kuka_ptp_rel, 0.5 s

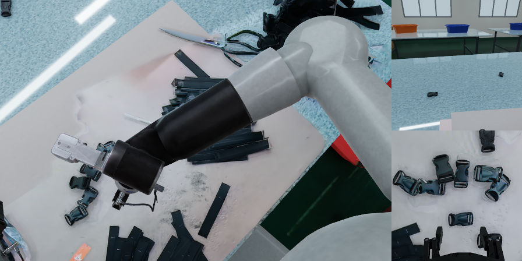R joints 72 22 -94 -90 140 34 -69, 413 -11 45, 20 7 -98, 32 -95 0, 61. L joints -2 7 -2 -102 -5 30 -11, 561 221 147, 94 -16 -29, -16 -99 2, 69. Camera 179 30 985, 21 -23 -95, -74 -68 0

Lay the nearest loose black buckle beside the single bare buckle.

R: PTP_REL {A1 4.12, A2 0.80, A3 0.02, A4 -2.34, A5 5.13, A6 -0.16, A7 -2.40}
R: GRIP(60.5)
